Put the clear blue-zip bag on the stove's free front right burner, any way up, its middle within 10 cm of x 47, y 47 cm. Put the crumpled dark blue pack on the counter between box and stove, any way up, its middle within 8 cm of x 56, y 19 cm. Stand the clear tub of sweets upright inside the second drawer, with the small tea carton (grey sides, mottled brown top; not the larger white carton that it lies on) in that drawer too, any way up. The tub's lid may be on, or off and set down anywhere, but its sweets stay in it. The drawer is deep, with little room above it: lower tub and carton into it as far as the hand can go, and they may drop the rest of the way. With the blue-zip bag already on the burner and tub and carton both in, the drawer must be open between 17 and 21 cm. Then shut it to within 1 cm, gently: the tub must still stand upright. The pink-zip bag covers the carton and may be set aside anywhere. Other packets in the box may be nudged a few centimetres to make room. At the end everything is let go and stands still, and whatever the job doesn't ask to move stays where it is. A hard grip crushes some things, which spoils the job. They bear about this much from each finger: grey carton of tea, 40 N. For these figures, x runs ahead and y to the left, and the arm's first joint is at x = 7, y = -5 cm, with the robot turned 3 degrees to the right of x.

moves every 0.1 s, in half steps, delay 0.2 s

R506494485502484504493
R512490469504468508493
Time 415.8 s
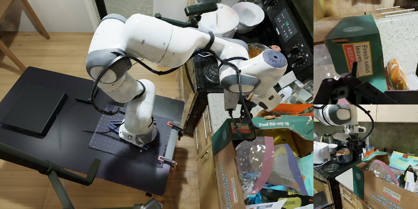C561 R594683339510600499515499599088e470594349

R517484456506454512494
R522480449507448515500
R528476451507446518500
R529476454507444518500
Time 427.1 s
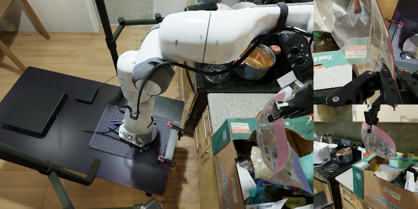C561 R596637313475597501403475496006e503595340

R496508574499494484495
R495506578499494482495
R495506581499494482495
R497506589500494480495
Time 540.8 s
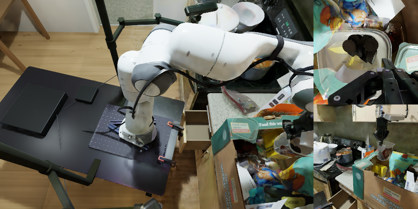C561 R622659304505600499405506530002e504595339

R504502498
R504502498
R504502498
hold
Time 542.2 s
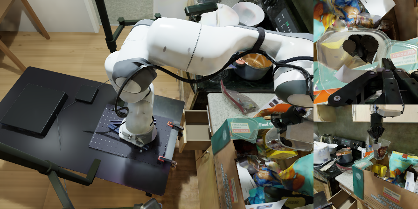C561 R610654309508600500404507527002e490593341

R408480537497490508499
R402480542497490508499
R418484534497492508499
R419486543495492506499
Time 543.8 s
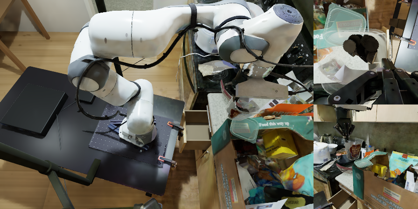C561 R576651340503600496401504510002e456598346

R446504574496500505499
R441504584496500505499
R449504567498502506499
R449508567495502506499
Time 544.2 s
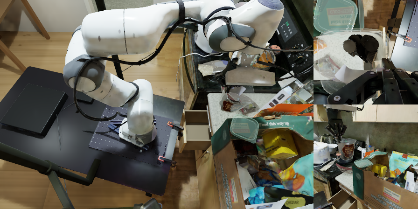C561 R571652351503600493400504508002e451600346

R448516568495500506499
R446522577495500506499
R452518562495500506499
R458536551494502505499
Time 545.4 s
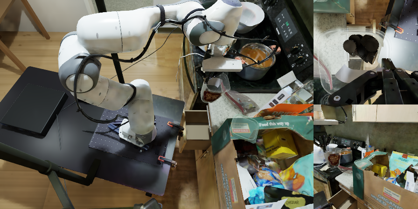C561 R558670373500599487400500502002e443604346

R498578513496504499499
R499588514
R499572514
R499576514496504499499
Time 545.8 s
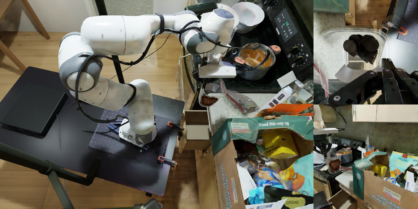C561 R557682374501599484400501501002e443604347

R501580516
R501586516496502499499
R499574514
R499566512496504502499
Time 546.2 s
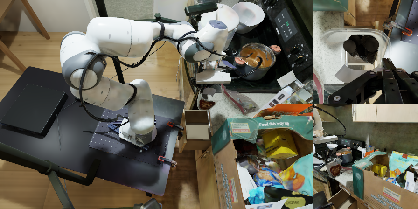C561 R558694375502598483400502501002e445603347

R501556513
R502548514
R501544513496504502499
R502536511
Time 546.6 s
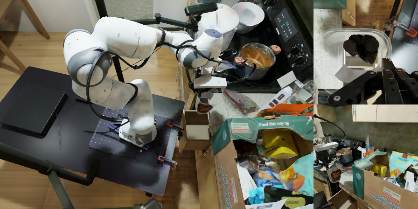C561 R557703375502598481400502500002e448602348

R502530511
R504524508
R502522507
R504522505
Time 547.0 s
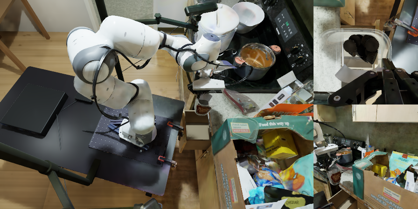C561 R557709376502598480400502500002e452600349

R504522505
R502516504
R502510504
R503506502
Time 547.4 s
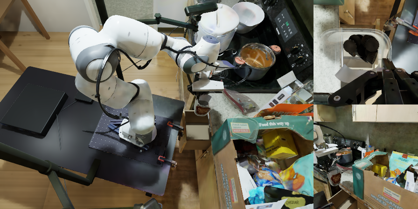C561 R557712377502598480400502500002e454599350

R503502502
R503502502
R503500502
R504500501
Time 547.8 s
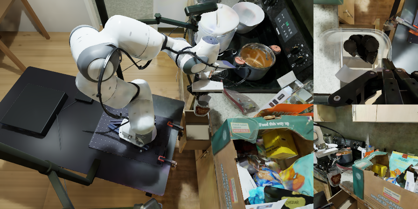C561 R557713377501598480400501500002e454599350

R506498502
R506496502
R505496504
R502498501
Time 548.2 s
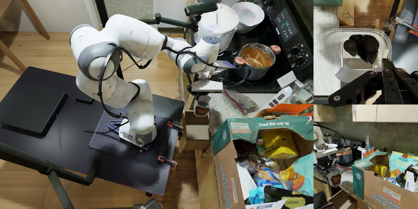C561 R557714377501598479400502502002e455599351

hold
hold
hold
hold
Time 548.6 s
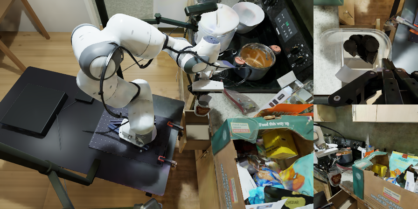C561 R558714377501598480400502502002e456598351

R501510498498500499499e508498499
R507540498497500498499e535488496
R511578498495500494499e571478497
R507612500495498494499e604470497
R494626505e617472496
R486608509501498498499e601478497
R486572509e568488495
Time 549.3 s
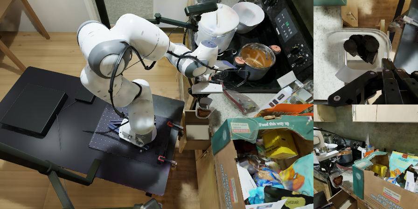C561 R560722377504597477400505502002e463596351

R491536506
R496514502
hold
hold
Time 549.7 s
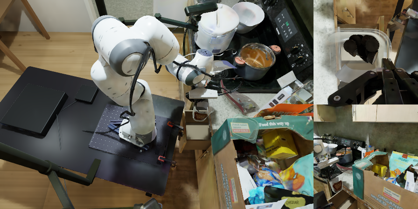C561 R558733378503598478400504503002e474594352

hold
R497502498
R495502496
R496500495
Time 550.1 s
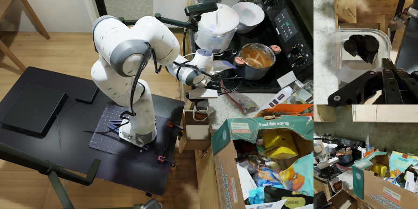C561 R559733379504598478400505502002e475594351

R498498496
R500498497
R501496498
R501496498
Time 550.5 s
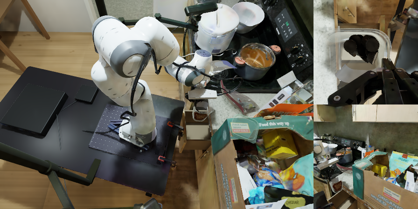C561 R558734378505598478400505502002e475594351

hold
hold
hold
hold
hold
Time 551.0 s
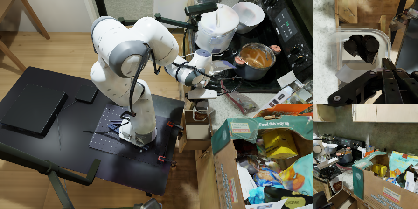C561 R558733378505597478400506502002e474594351

hold
R499530502
R500560503498500499499
R501590506
R500584507
R500594510502502504499
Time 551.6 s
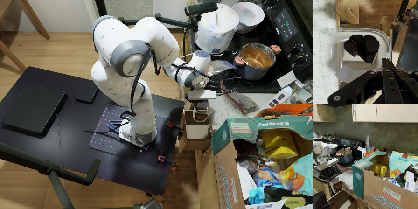C561 R558736378508597477400508501002e477594352

R504598515
R507606518503502502499
R506586522505504504499
R508590526510504510499
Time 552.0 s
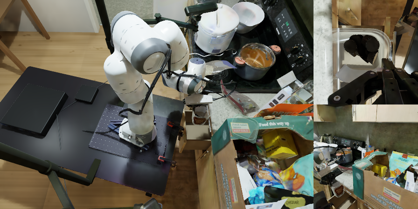C561 R558748376510596475401510499002e491594354

R511596525511504513499
R515584521511504513499
R514596515511506515499
R514604515511506518499
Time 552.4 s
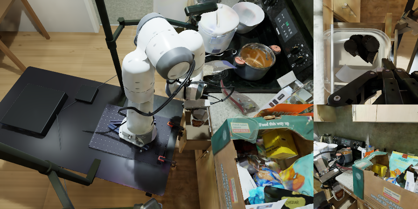C561 R558759377509597476400509499002e509597353

R514590515511504515499
R513596517514506518499
R513602517515506521499
R515608513516506522499
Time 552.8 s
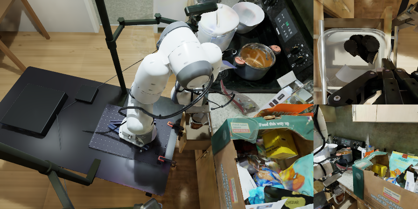C561 R559769377503598480400503500002e526604351

R516614512518506523499
R521616508513504519499
R526614504508504513499
R531612505504504508499
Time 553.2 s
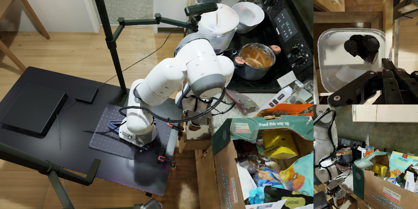C561 R560780378495599484400495503002e538613349

R531610508501504506499
R526610509498506496499
R519610509495506486499
R514610508494508481499
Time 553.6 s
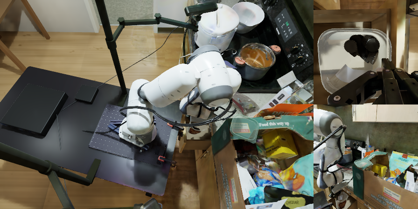C561 R564794376490598486401491506002e550626349

R511604505494508478499
R511582508496506485499
R518572506501506486499
R524562505502506487499
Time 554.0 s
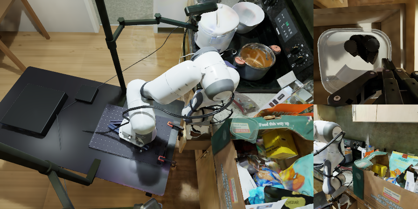C561 R565806376499598483400501508002e555637360

R524556500504508488499
R516546499503506492499
R513542499502506494499
R511538498502504494499
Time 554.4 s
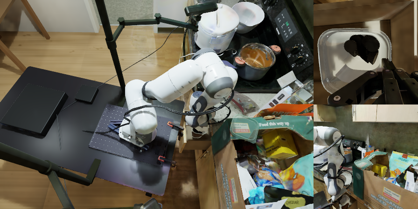C561 R568813377506598483401508510002e557643366

R511538498502504494499
R511538498500504493499
R511538498500506493499
R510538500500506493499
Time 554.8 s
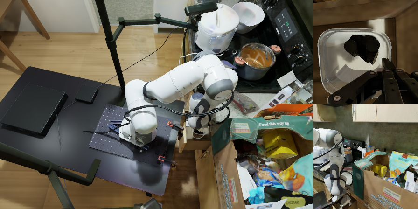C561 R570815377509598484401511511002e559646365

R507534500501504496499
R503530502
R500524500
R499522502
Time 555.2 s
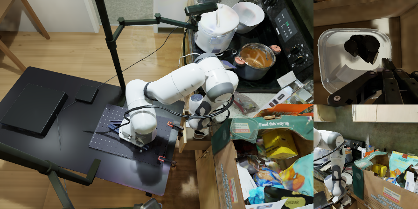C561 R572818377512598484402514512002e560648364

R497520500
R497518500
R497516500
R498512499
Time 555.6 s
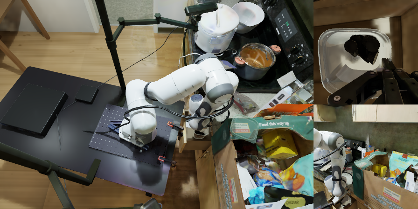C561 R572819377513598484402515512002e560649364

R498508499
hold
hold
hold
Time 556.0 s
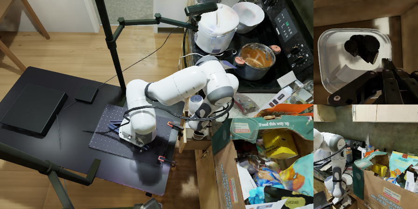C561 R572821377512598484402514513002e561651363

R502496501
R500496500
R501496498
R501496498
R501496498
R501496498
R501496498
R501496498
R501496498
R501496498
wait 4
R497498498
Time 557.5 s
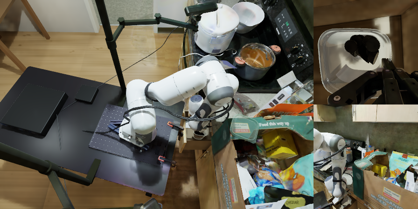C561 R572821377513598484402515513002e561651363

R497498498
R497498498500500500533
R497498498500500500533
R498500499500500500530
R497500500500500500520
R497502500500500500511
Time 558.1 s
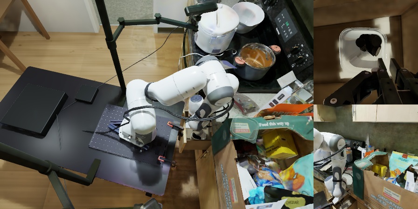C561 R572820377513598484402515513019e561651363

hold
hold
hold
hold
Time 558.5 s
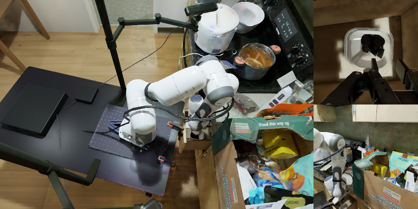C561 R572820377512598484402515513034e561651363

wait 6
R490476503498498506500
R480450503495496514500
R473424503493494520500
R472402504493492522500
R479368505497494518500
